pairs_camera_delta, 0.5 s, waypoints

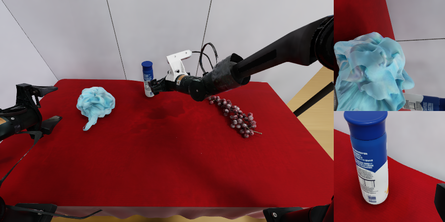R -21 -127 535, -54 -29 79, 81 -42 40, 99. L -362 -22 425, 12 -41 90, 21 -88 -43, 99. Camera 455, 1 -67 -74

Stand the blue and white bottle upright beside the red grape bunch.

R: position x=-63 y=-25 z=+81 rotation rx=+0.1 ry=-0.4 rz=-0.3 grip=+1 | L: position x=+0 y=+0 z=+0 grip=+1
